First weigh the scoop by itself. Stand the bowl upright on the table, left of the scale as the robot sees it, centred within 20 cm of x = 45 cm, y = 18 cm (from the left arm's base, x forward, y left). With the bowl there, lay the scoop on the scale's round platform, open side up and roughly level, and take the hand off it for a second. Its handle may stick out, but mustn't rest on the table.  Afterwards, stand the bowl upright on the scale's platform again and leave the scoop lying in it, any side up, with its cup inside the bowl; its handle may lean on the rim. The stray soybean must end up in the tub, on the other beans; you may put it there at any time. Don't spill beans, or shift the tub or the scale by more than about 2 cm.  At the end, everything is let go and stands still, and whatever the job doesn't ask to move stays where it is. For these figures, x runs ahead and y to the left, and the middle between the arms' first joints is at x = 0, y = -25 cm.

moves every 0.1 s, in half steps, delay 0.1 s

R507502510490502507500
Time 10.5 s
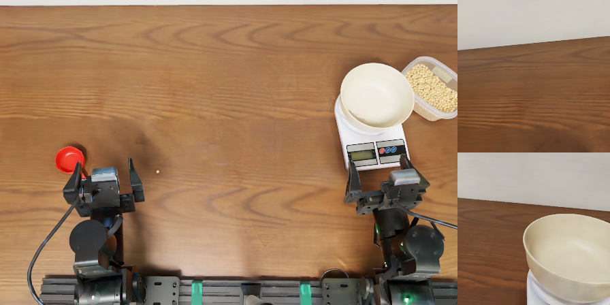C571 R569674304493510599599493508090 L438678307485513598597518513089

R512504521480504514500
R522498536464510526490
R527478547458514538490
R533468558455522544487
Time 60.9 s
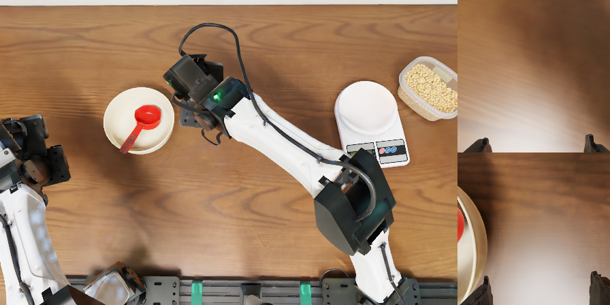C571 R480689338479590538597523500044 L407687311483586547597506524043

R387502488506500504505 L505486511508502498500
R409500491508502503505 L503488510506502499500
R451500495505504502500 L501492506
R479498502505504502500 L500494504
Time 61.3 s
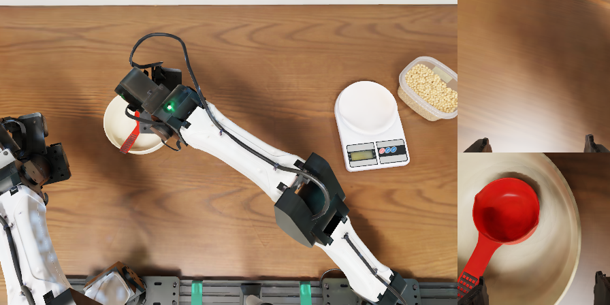C571 R461690336475589539597525504049 L408685312484585550597504524043

R496498500 L499494503
L499496503
L497496504
L498496501
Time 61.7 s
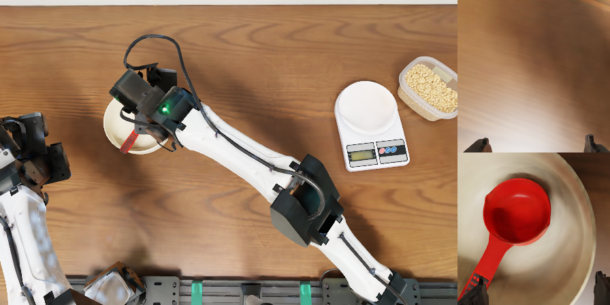C571 R460690336475588540597526503049 L408685312484585551597504524043

hold
R496500500
R495500498 L498496501
R495502498
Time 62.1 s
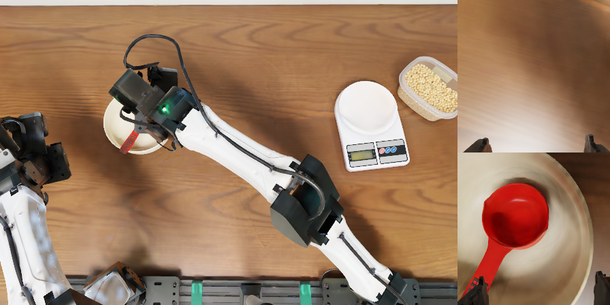C571 R460689336476588541597525502049 L408685312484585551597504524043

R496504497
L498496501
hold
hold
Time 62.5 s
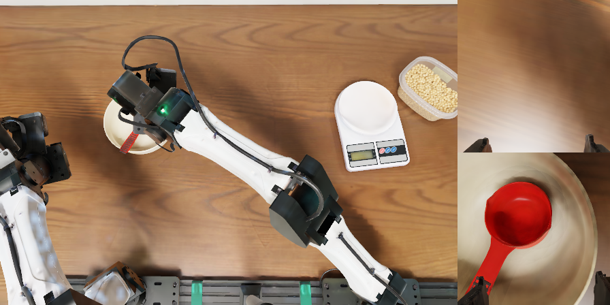C571 R460690336476588541597525502049 L408685312484585551597504524043

hold
R519518502499500498494
R538534504496500497494
R552558506494500492491
R553548512496500495493
R533524526
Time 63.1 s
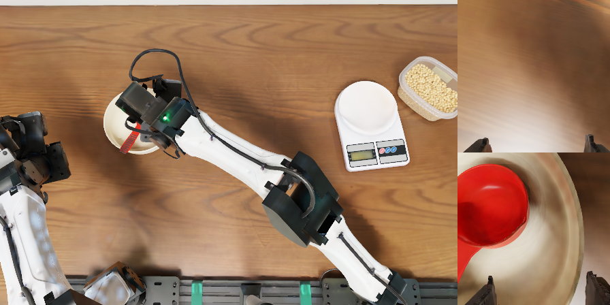C571 R462701335479590539598522501039 L408684313484585551597504524043

R519518529
R503516525
R500534522
R503534516497496499500
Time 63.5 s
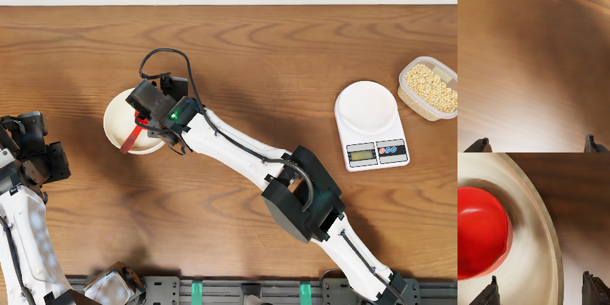C571 R464705339478589541597524500037 L408684313484585551597504524043

R506524513495496498500
R505504511498496501491
R505494511499496503491
R506496508498496501486
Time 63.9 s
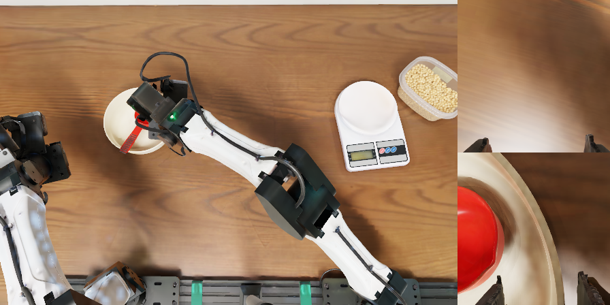C571 R463709340480589540598522500031 L408684313484585551597504524043

R506496508498496501490
R504496509499498503486
R503496505499498503490
R498498501499498503492
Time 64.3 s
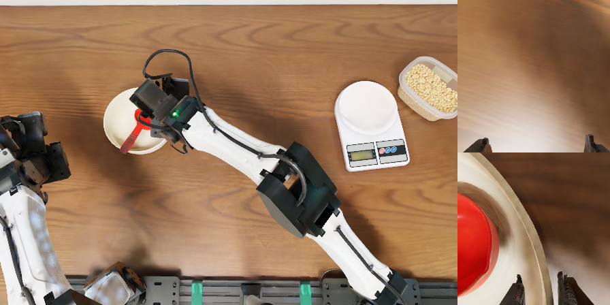C571 R464709341479590539597522501012 L408684312484585551597504524043

hold
R501500497500500500493
R501500497500500500495
hold
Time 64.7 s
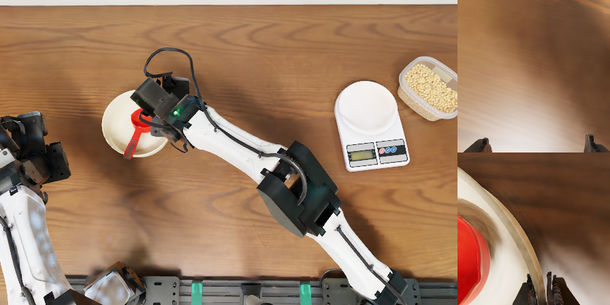C571 R464709342478589539597523502005 L408684312484585551597504524043

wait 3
R501474497
R501448497
R499410498504500503496
R490374507509500509496
R518364514511506513496
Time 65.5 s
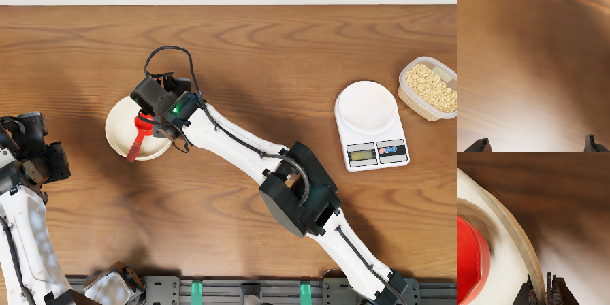C571 R466707340482592535598519501005 L408684312484585551597504524043

R548360517514512515496
R593390513511518513496
R626426512507524510496
R640460509503526505496
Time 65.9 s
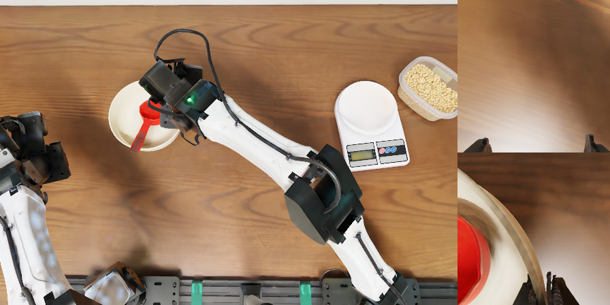C571 R476693340480590539597522497005 L408684312484585551597504524043

R641478502499526503496
R638478500500526504496
R633472500503524505496
R631468500504524507496
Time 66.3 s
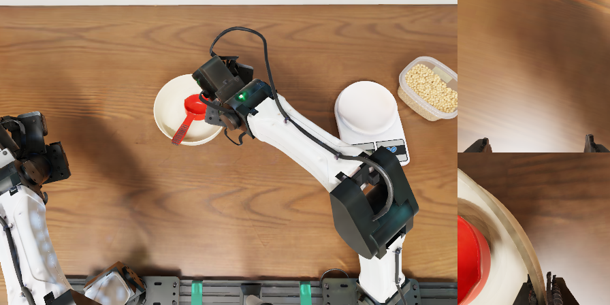C571 R500694340488591539596520483005 L408684312484585551597504524043

R632468502505524506496
R631474500504524505496
R631478500504522503496
R631480500504520503496
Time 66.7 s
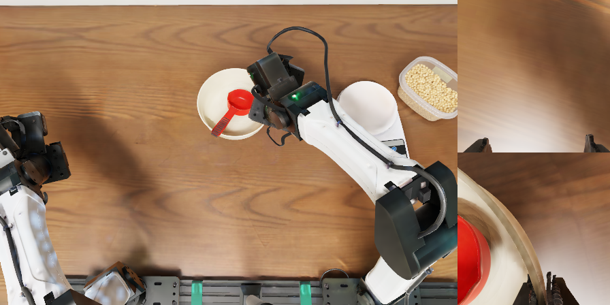C571 R524692340493591540593521469005 L408684312484585551597504524043

R631480500504520503496
R631480499505520502496
R629482499506518504496
R629484499507518501496
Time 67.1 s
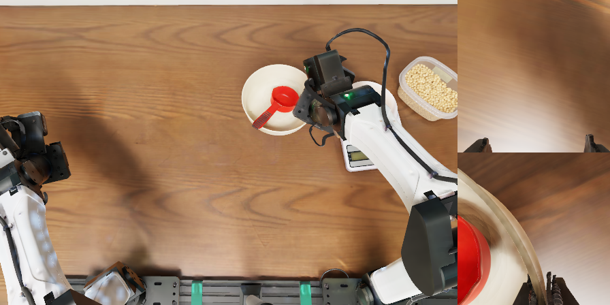C571 R548692339499592540587521456005 L408684312484585551597504524043

R629486499505518502496
R626486499505518502496
R627486500507516501496
R627486500509516500496
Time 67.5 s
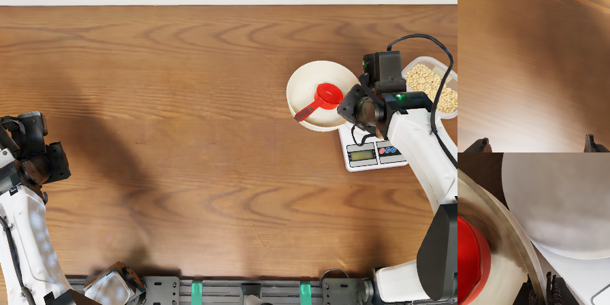C571 R572693339505591541580520444005 L408684312484585551597504524043

R628486498507516501496
R615500498507514501496
R601514502507510501496
R556534501
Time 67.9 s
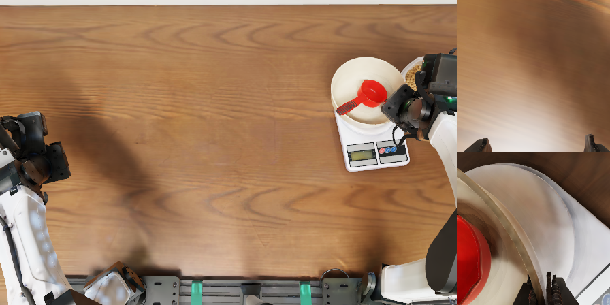C571 R595692339511589543572522435005 L408684312484585551597504524043

R519556498
R493556495495496504496
R492544497495498504496
R493524499
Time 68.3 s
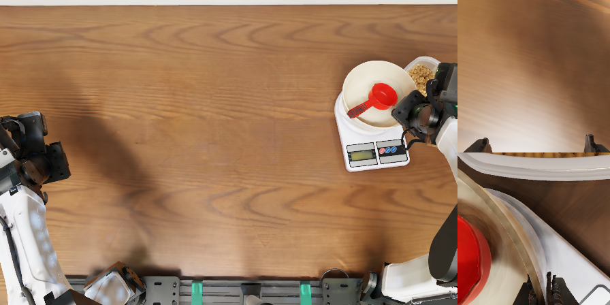C571 R600698338512589544572523434005 L408684312484585551597504524043

R495514503
R495510503
R495510503
R495510503
R495510503
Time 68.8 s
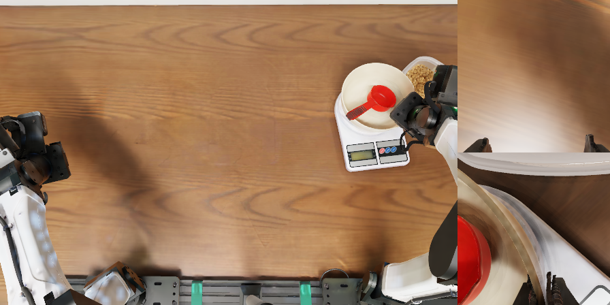C571 R600699338512589544572523434005 L408684312484585551597504524043

R496508500
R496508500
R497508499
R497506499
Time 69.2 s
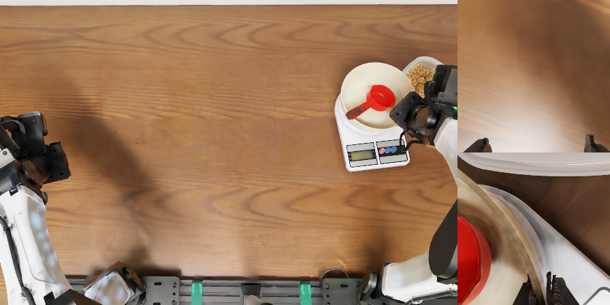C571 R600700339511589544572523435005 L408684312484585551597504524043

R499506498
R501506497
R501506497
R499506498
R499506498
R501506497
R501504497
R501504497
R499504498
R499504498
R501504497498500501532
R501504497498500501532
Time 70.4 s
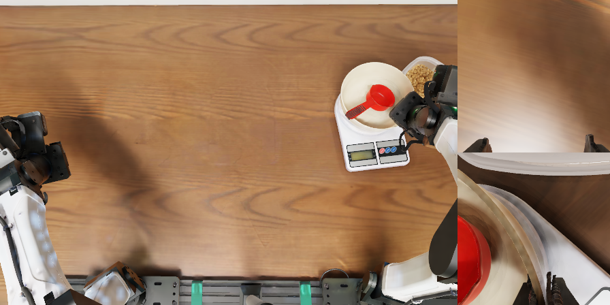C571 R600700339511589544572524434010 L408684312484585551597504524043

R499498498500500500520
R500482500
R498464492
R496444482
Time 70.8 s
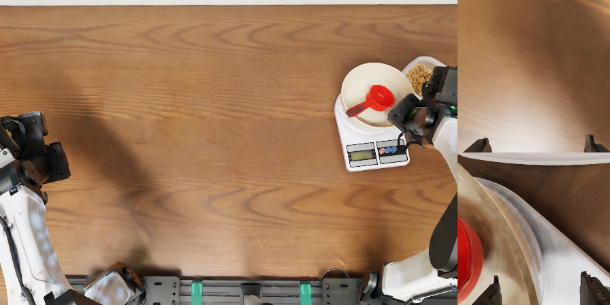C571 R599703338510591541571522434035 L408684312484585551597504524043

R492404470509500496500
R491374464512498497500
R492360466515500495500
R496354473517500494500
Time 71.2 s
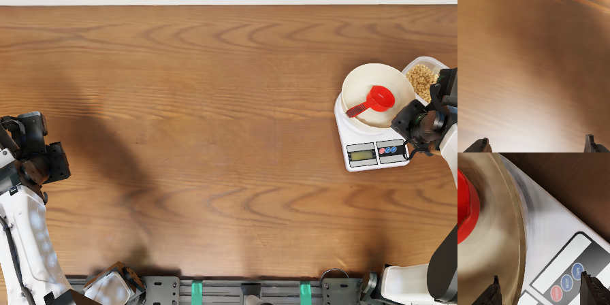C571 R597693329509592537571520433035 L408684312484585551597504524043

R499376485517500494500
R502398490515500495500
R504432500513500496500
R507452505512500497500
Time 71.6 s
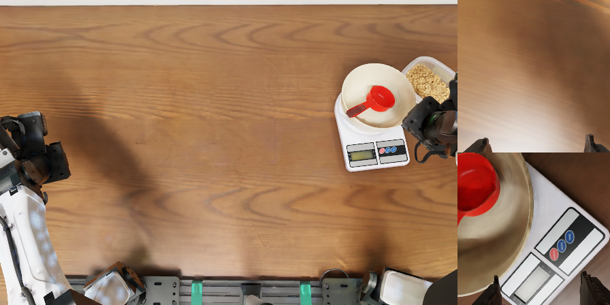C571 R595678324509591539571521433035 L408684312484585551597504524043

R509462509512500497500
R509464509512500497500
R509464509511500495500
R509464509511500495500
R508468507509500496500
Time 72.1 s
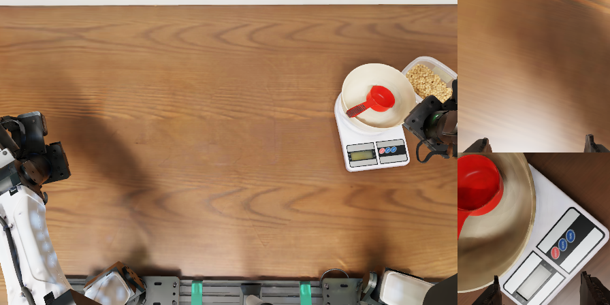C571 R595676324509591541571522434035 L408684312484585551597504524043

R506480504505500497500
R503494501
hold
hold
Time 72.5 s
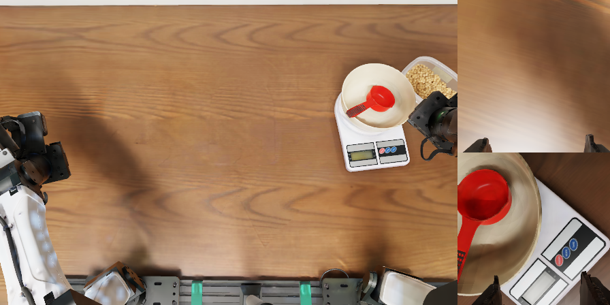C571 R596673325511589544572524434035 L408684312484585551597504524043

hold
hold
hold
hold
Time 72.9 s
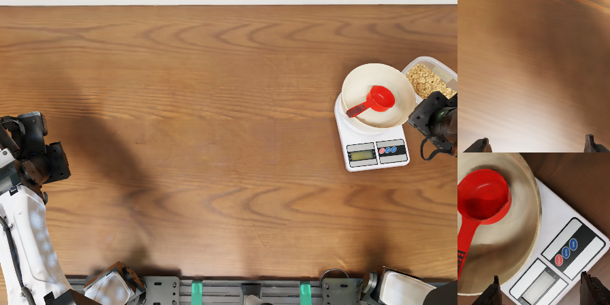C571 R596673325511589544572524434035 L408684312484585551597504524043

hold
hold
hold
hold
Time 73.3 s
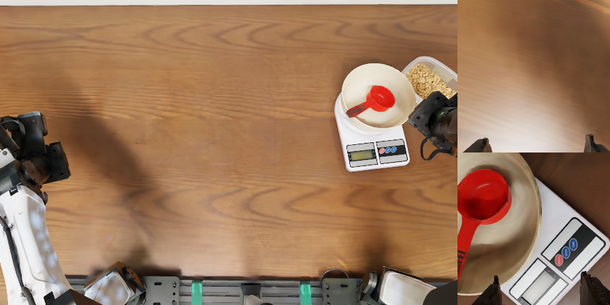C571 R596673325511589544572524434035 L408684312484585551597504524043

hold
hold
hold
hold
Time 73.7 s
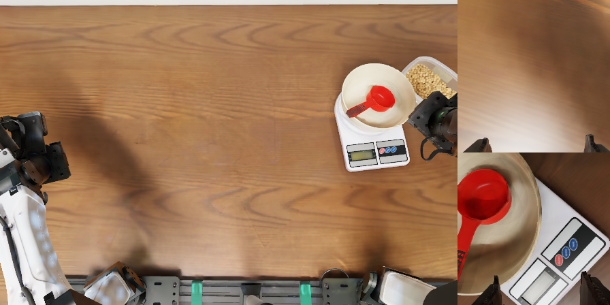C571 R596673325511589544572524434035 L408684312484585551597504524043

done
